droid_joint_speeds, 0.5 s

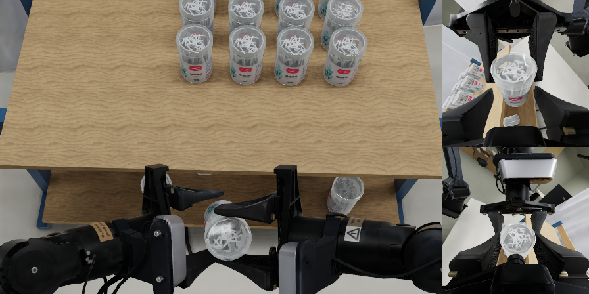R joints 34 67 -64 58 44 -103, 199 1 388, 27 89 -37, 80 0 59, 51. L joints -31 69 -63 -52 44 103, 223 20 359, 33 -83 -44, -80 0 -60, 66. Camera 5 20 989, 45 -2 -89, -5 -100 0

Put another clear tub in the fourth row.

[0.00, 0.00, 0.00, 0.00, 0.00, 0.00, 0.90, -0.04, 0.04, 0.00, -0.01, -0.06, 0.01, 0.32]
